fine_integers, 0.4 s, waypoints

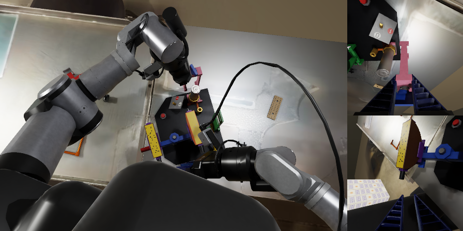R 189 -7 168, -22 77 -60, 58 -39 -72, 22. L 487 79 149, 13 -23 -96, 83 56 -2, 28. Camera 140 -1 973, 23 9 -97, 35 -94 0
18856,-690,16792,-20627,-8048,-989,2194,48695,7882,14908,13648,25637,-2070,2800

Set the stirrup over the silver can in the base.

18861,-690,16786,-20632,-8048,-994,2150,48142,7543,13670,13611,25695,-2115,0
